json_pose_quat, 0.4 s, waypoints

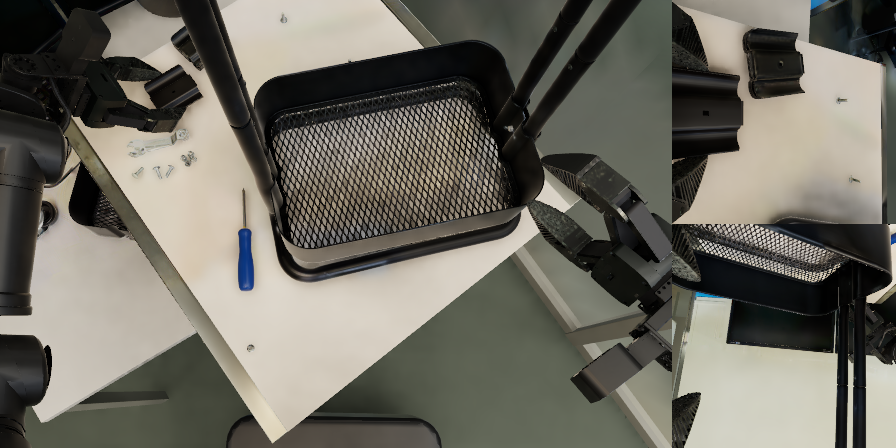R 451 -195 276, 74 64 -20, 11 18 98, 95. L 679 269 15, 43 -56 -70, -80 -60 -1, 74. Camera 226 -4 806, 29 1 -96, 2 -100 0
{"right": {"position": [0.451, -0.195, 0.276], "rotation": [0.283, 0.298, 0.715, 0.565], "gripper": 0.095}, "left": {"position": [0.679, 0.269, 0.015], "rotation": [0.169, 0.826, -0.412, 0.345], "gripper": 0.074}}

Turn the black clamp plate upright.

{"right": {"position": [0.446, -0.072, 0.274], "rotation": [0.423, 0.124, 0.749, 0.495]}, "left": {"position": [0.610, 0.262, 0.129], "rotation": [0.164, 0.829, -0.405, 0.347], "gripper": 0.033}}
